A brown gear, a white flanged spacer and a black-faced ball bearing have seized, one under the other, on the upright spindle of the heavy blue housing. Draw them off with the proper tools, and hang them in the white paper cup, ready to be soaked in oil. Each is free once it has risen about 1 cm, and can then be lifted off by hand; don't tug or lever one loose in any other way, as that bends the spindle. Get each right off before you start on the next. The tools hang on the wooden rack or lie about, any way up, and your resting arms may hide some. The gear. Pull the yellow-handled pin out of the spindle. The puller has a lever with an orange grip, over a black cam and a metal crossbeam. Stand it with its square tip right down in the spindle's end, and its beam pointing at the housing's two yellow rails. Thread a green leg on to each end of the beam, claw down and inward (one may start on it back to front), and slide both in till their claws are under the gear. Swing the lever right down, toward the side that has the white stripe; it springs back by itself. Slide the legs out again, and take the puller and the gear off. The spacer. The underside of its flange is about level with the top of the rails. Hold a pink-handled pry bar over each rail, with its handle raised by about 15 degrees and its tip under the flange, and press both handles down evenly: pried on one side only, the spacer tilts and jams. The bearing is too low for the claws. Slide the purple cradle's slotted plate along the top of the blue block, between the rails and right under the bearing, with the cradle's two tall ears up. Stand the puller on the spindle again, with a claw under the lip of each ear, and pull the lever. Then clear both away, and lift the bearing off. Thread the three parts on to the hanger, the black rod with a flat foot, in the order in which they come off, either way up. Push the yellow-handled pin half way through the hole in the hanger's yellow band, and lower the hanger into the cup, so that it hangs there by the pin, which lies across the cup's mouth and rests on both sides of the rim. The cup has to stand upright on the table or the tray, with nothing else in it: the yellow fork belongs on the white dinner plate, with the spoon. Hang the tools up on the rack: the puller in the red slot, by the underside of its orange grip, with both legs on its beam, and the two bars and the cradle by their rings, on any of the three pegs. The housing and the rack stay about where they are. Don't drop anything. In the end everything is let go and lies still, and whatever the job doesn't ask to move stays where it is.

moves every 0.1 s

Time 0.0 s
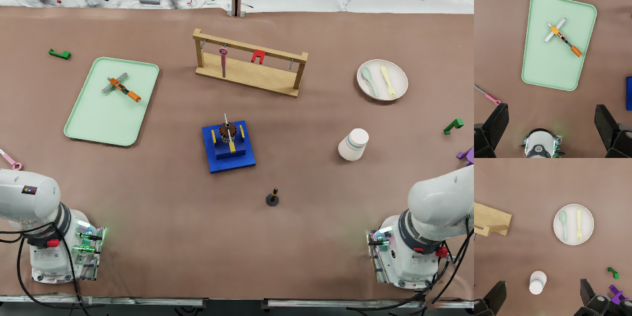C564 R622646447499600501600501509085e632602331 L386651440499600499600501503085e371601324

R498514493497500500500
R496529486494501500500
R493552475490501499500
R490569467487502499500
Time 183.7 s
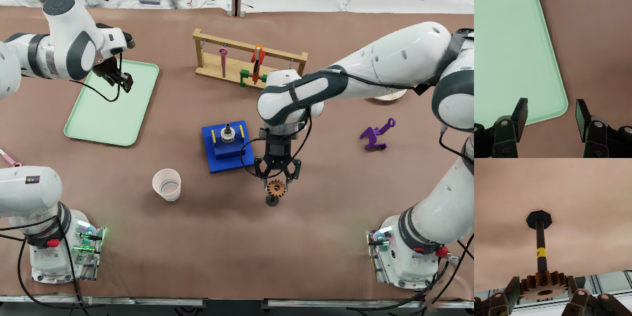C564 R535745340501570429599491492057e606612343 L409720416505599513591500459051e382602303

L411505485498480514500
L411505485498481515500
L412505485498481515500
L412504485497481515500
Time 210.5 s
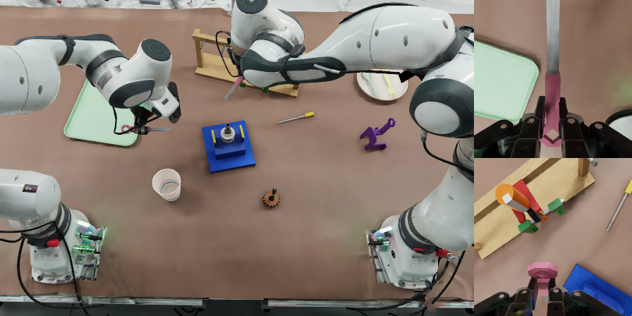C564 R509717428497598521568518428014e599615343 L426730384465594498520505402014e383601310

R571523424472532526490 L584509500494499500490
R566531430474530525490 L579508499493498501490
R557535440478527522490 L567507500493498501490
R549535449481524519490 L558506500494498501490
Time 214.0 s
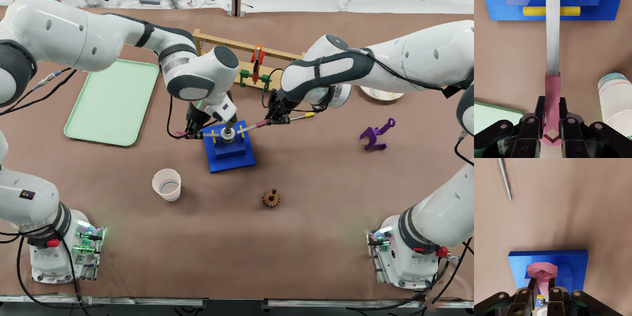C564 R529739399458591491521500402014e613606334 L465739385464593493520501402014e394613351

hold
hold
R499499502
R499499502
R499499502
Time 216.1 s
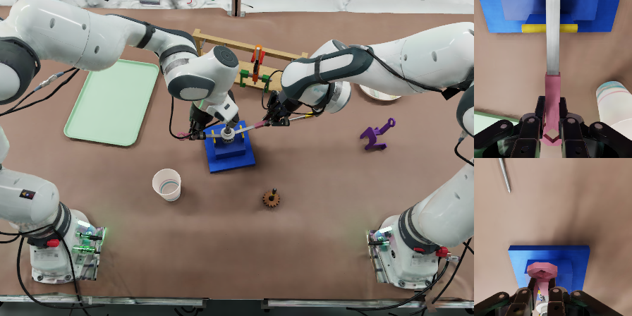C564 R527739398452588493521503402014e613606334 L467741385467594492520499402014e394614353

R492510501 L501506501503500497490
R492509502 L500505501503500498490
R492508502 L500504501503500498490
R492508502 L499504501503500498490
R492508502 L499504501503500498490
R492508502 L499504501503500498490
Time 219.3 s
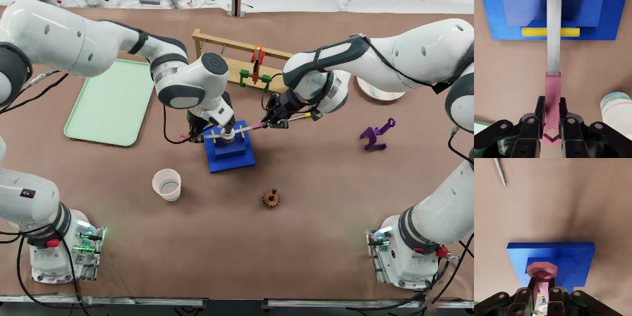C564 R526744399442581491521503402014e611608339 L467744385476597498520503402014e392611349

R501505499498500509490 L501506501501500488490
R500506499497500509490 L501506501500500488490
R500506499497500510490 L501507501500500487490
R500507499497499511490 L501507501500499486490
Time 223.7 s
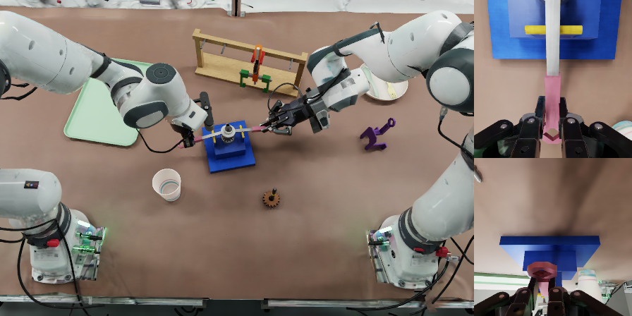C564 R526750399418556485520503402014e612615352 L466750385509600502521501402014e386606341

L501497499498500509490
L503499498499499506490
L504501499501499503490
L503503500
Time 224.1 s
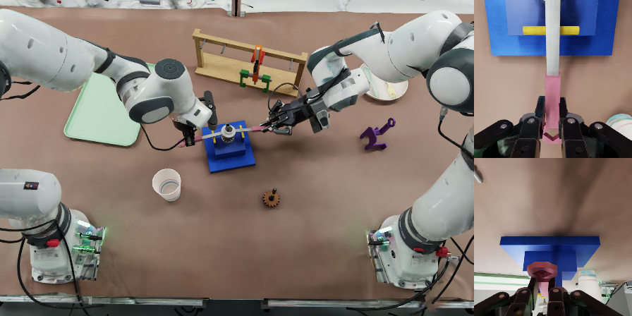C564 R526750399418556485520503402014e612615352 L467749385504600501520500402014e386606341

L500505501
L495504500501499503490
L491504499500499505490
L486500498500499505490
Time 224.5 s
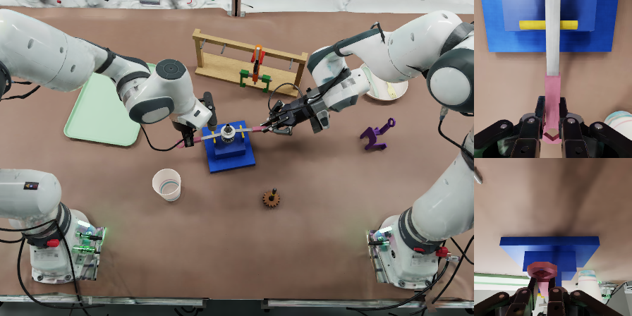C564 R526750399419556485520503402014e612615352 L465749384502600500520499402014e386606340

L484496499501499504490
R501497500500500497490 L479488499502499503490
R502495500501500494490 L473481498502500504490
R507495501502500493490 L467477507507506509490
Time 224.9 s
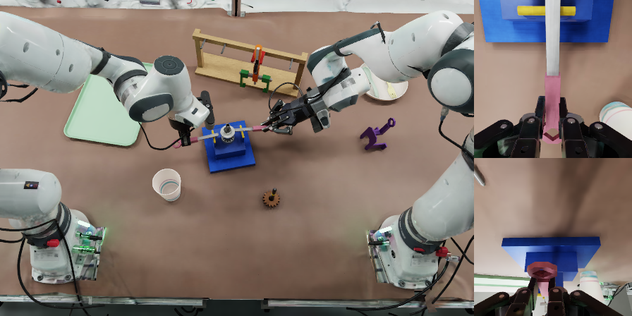C564 R527750400420558486519503402014e613614351 L462747383499600497520497402014e386605336

R510495500502499492490 L463476517511512513490
R515493500501498494490 L466477532517521519490
R519491501500498496490 L468480545521529522490
R523485503500498496490 L473481553523533524490
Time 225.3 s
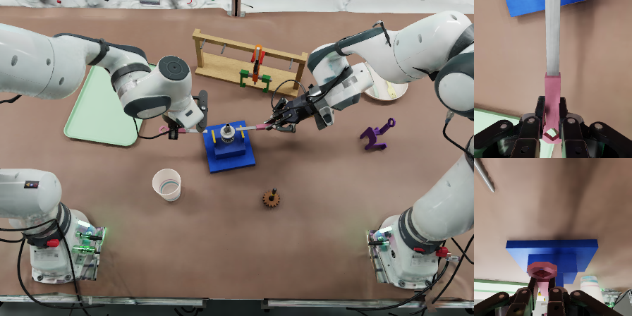C564 R529748400423562488518503402014e613612348 L453740390485598512501512401014e386603328

R527480504501498496490 L479482557523533524490
R520470506504496493490 L482483558523534524490
R512462508507494491490 L486485557522534523490
R494455516515488483490 L489488554521534523490
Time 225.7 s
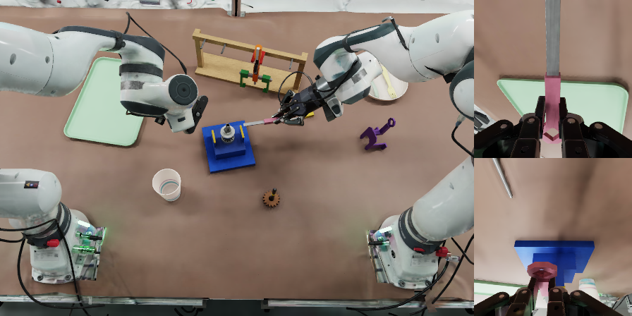C564 R536741403429569488522505403014e617608341 L444732410469582549455532417014e386603328

R479452522522483476490 L490490553520535522490
R464455528527480472490 L490493553519535522490
R463467523522485480490 L493502534512525515490
R462476526521485482490 L492503532512525515490
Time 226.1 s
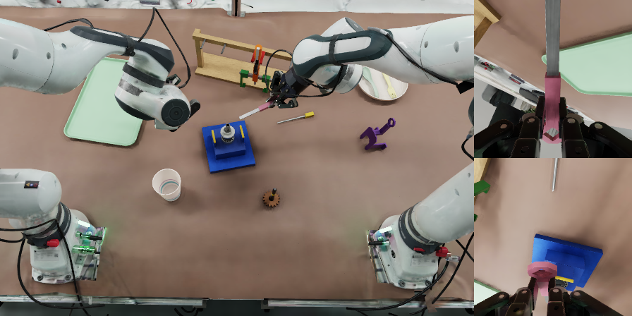C564 R529726408450587496541519411014e618604332 L440726425471562573424532443014e386603330

R476491523515488486490 L497507520507518510490
R475497533517487482490 L495504527510523513490
R477502531513489485490 L498507518507517509490
R466504538517487481490 L494505527510522512490
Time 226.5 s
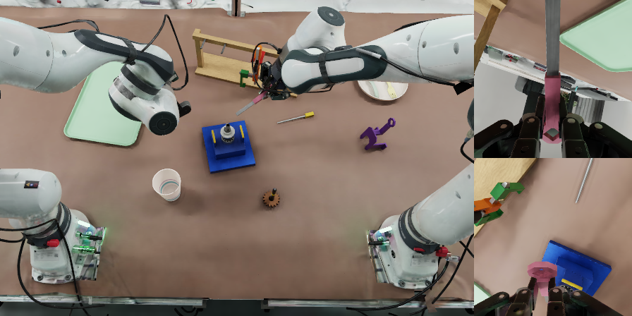C564 R524721413466594507555526420014e616605331 L438722434479549585411526463014e385603332

R469508533513489485490 L496510518506517508490
R460512541517486480490 L494509524508521511490
R453514548521482474490 L492508529510525514490
R446516557526480469490 L492507531511526515490
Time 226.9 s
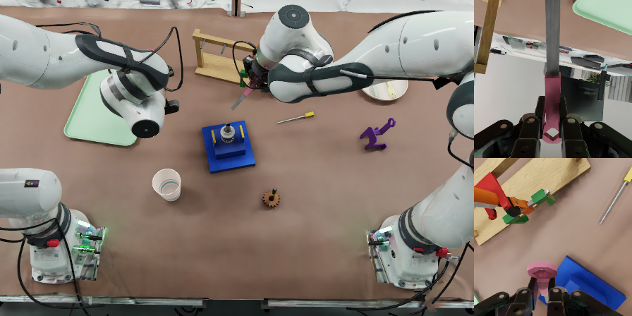C564 R515720421483596523571527435014e608609336 L435717444492534594402514486014e383604334

R439518562529479467490 L490510528510525514490
R438525563530479467490 L493514520507521511490
R441530564530480466490 L497515514504517508490
R448533560528482469490 L501518505501512504490
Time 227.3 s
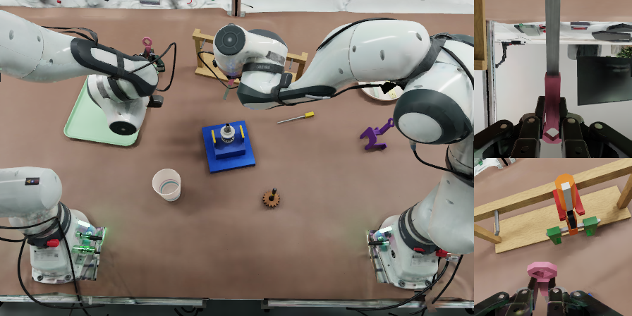C564 R500722434505588548590517460014e591620342 L431715453505522597400501505014e381604338

R454533557526484472490 L505519498498508501490
R465530554521488477490 L507520494497506499490
R476526552517491482490 L507521493496505499490
R488520550512494487490 L506521493496505499490
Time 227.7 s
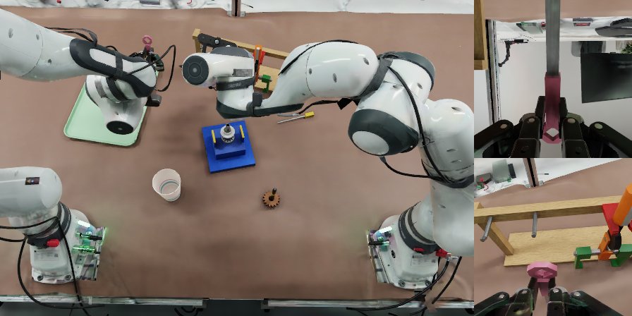C564 R490729444514575564596506472014e577634344 L431714454507521598400499507014e381604338

R498515548508496490490 L506521493496504498490
R502511537505497492490 L506521493496504498490
R503510527503497493490 L506521493496504498490
R502511519502497494490 L506521493496504498490
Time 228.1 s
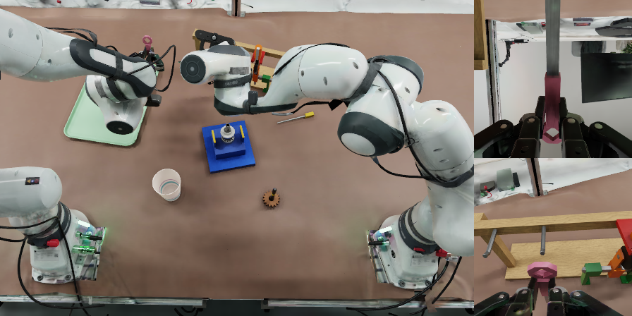C564 R489729451515572567596505474014e574639346 L431715454507521598400499507014e381605339

R502512516502497494490 L506521493496504498490
R502513515502498494490 L504520493496504498490
R502514515502498494490 L502515495497503499490
R502514515502498494490 L501509497
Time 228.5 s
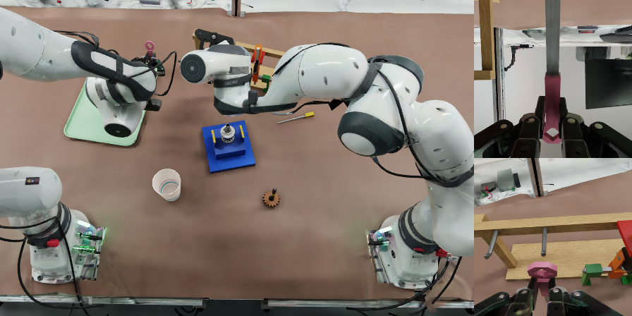C564 R489729451515572567596505474014e574639346 L432719452510524597401500510014e380605341

R503514515502498494490 L502503499
R503514515502498494490 L502500499
R503514514502498494490 L502499499
R503514514502498494490 L502499499
R503514514502498494490 L502499499
R503514514502498494490 L502499499
R503514514502498494490 L502499499
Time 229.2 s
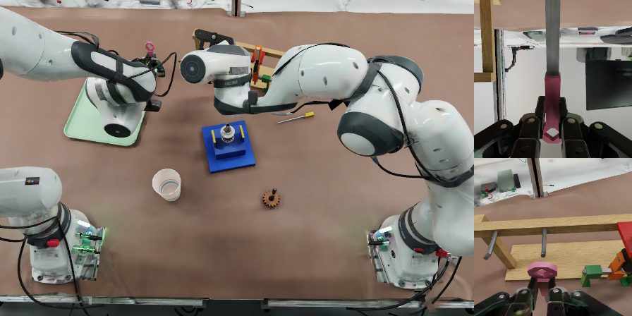C564 R489729451515572568597504474014e574639347 L432720452510524597401500511014e380605341

R502514513501498495490 L502499499
R500511511500499496490
R499507507
R498502503
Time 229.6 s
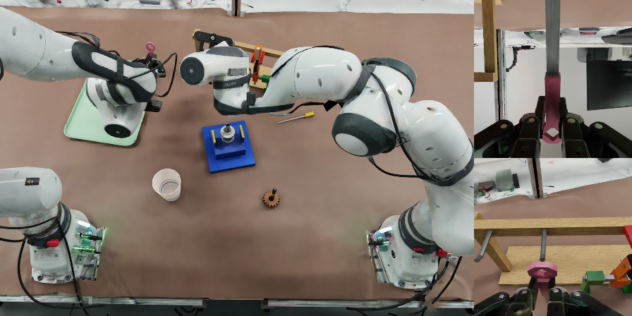C564 R490732455517570569597500475014e573643348 L433720452511524597401500511014e380606341

hold
hold
hold
hold
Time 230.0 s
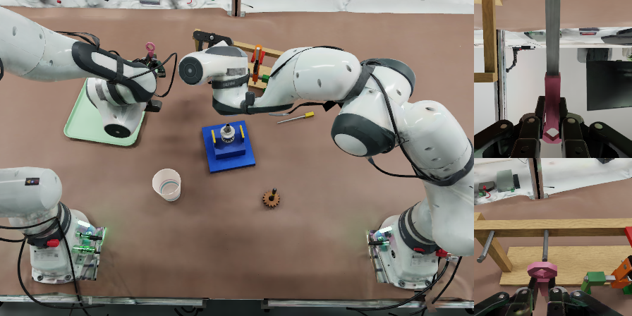C564 R490732455518570569597500475014e573643348 L433720452511524596401500511014e380606341

hold
L499498500
L499498501
L499498501
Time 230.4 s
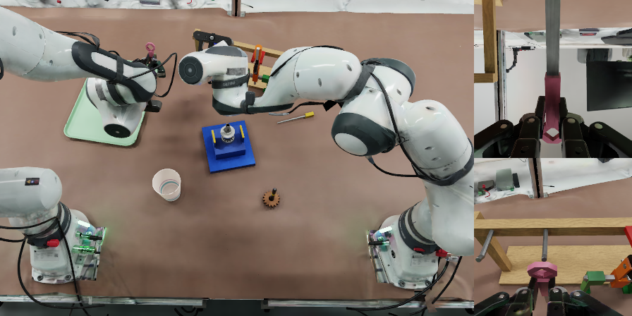C564 R490732455518571568597500475014e573643349 L433720452511524596401500511014e380605341

L500498500
L500498500
L500498500
L500498500
L500498500
L500498500
L500498500
R501500503 L500498500
R502501505501499500490 L500498500
R502501507 L500498500
R503501509
R502500508
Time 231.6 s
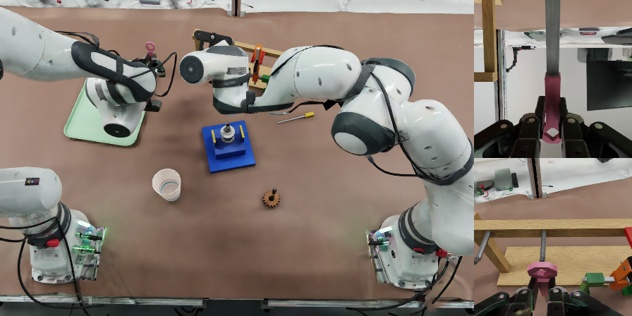C564 R491733456518571568597499475014e573644349 L433720452511524596401500511014e380605341

R500500507
R498499505
R497499503
R497499503
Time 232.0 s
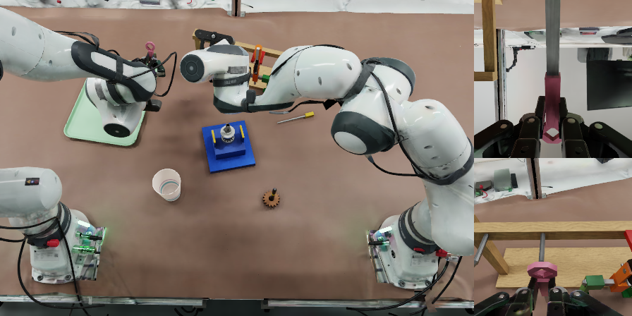C564 R491733456518571568597499475014e573644350 L433720452511524596401500511014e380605341

R498500503
R498500502
R498500502
R498500502
R498499503
R498499503
R499499503
R499499503
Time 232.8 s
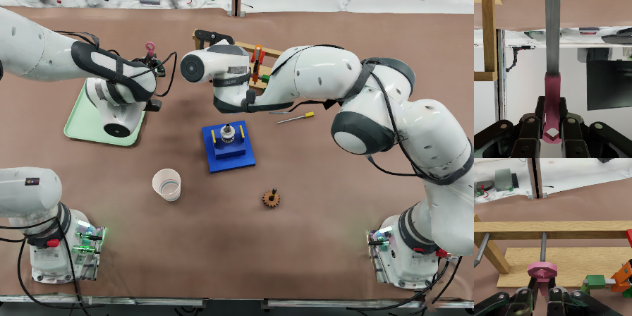C564 R491733456518571568597499475014e573644350 L433720452511524596401500511014e380605341

R499499503
R500500502
hold
hold
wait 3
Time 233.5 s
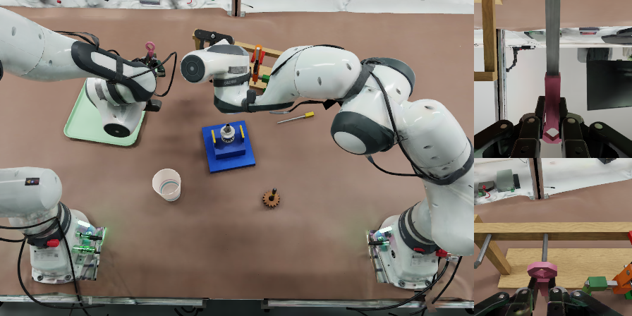C564 R491733457517570569597500476014e573644350 L433720452511524596401500511014e380605341

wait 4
R501500500
R501500502
R502500504
R502501506
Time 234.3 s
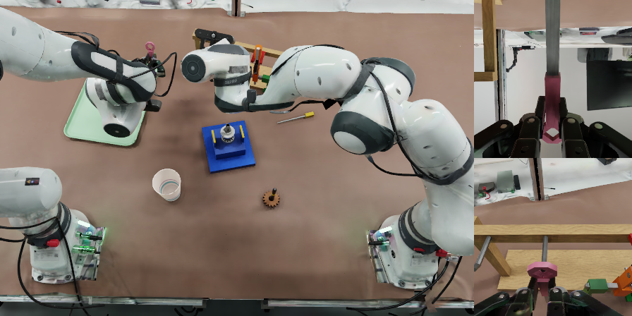C564 R491732458517570569597500476014e573644350 L433720452511524596401500511014e380605341

R502501508
R502502509
R501502509
R500501507
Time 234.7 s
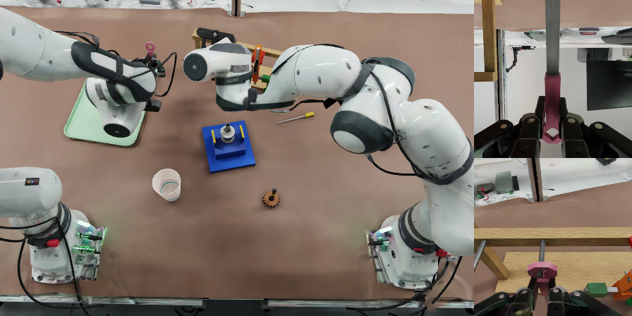C564 R492733459517570569597500476014e573644350 L433720452511524596401500511014e380605341

R499500505
R497500503
R497499503
R497499503
R497499503
R497500503
R497500503
R498500502
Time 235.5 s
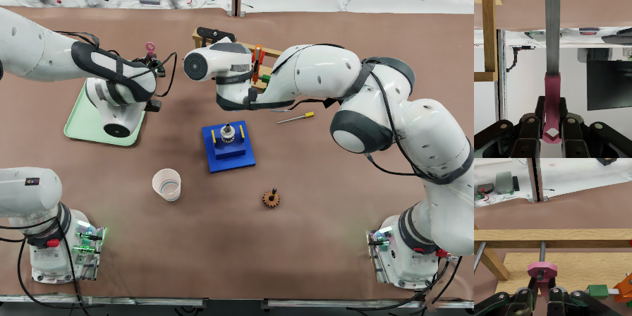C564 R492733460517570569597500476014e573645351 L433720452511524596401500511014e380605341

R498500502
R499500502
R499500502
R499500502
R499500502
R499500502
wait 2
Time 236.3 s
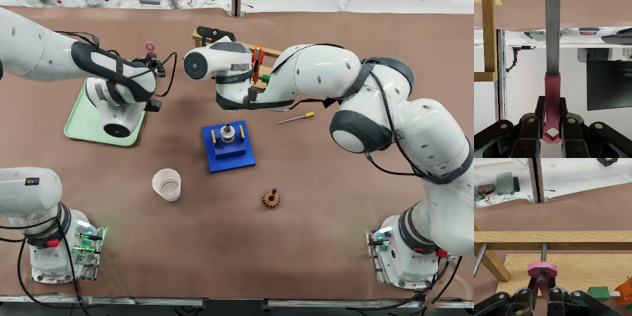C564 R492733461517570570597500477014e573645351 L433720452511524596401500511014e380605341

hold
R499501498
R499501498
R500501498
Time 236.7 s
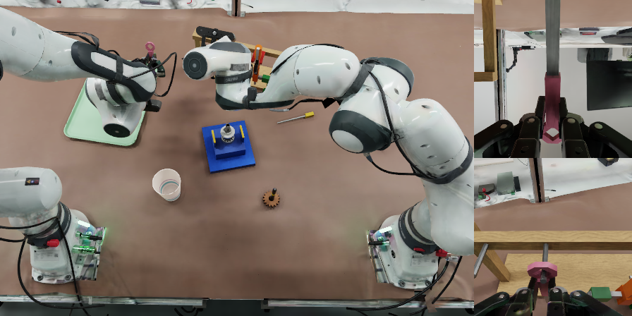C564 R491733461517570570597500477014e573646351 L433720452511524596401500511014e380605341

hold
R502500499
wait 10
R502501502
R503501506
R503504508
R502506509
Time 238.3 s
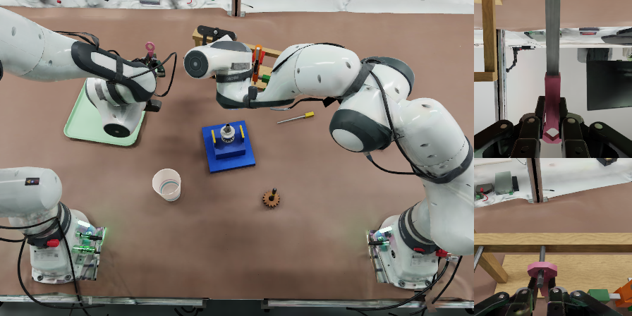C564 R493733462517570569597499476014e573646352 L433720452511524596401500511014e380605341

R500506507
R497505504
R495504502
R495503502
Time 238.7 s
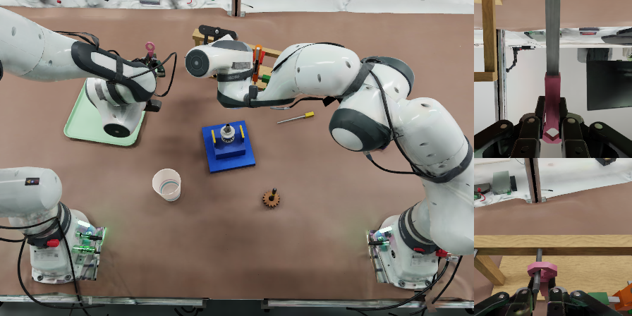C564 R494734463518570569597499476014e574646352 L433720452511524596401500511014e380605341

R495503502501499501522
R496503502501499501522
R496503502501499501522
R496503502501499501513
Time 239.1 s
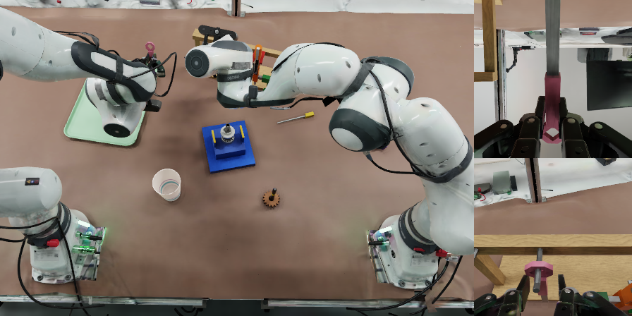C564 R494734463518570569597499476035e573646352 L433720452511524596401500511014e380605341

R496503502
R496503502
R496502502
R497501503
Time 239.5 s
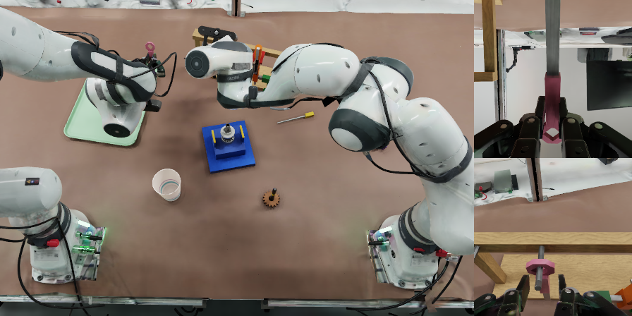C564 R493735463517570569597499477036e573647352 L433720452511524596401500511014e380605341

R498500503
R499499503
R499498502
R500498502
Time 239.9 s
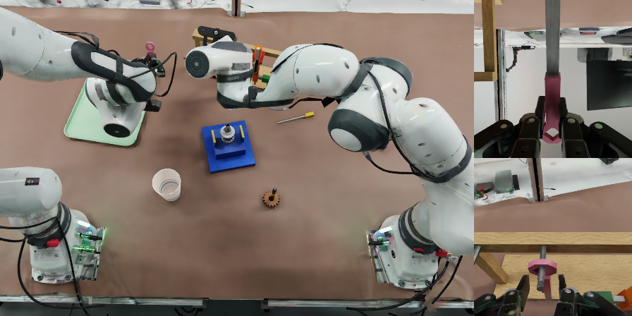C564 R492735463517570569597500477036e573647352 L433720452511524596401500511014e380605341

R500499501
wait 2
R498491493
R497483485
R497478473497502503500
R500474462494505505500
R509478446484511512500
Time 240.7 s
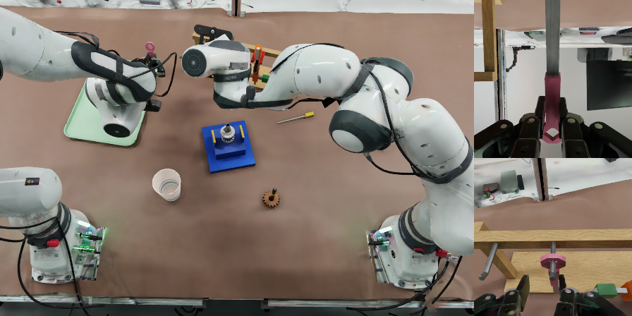C564 R488731459514572567597504476036e574644351 L433720452511524596401500511014e380605341

R519485432474516517500
R527491422467519522500 L513503500
R532493418464520524500 L525507500
R534493416463521526527 L547513500
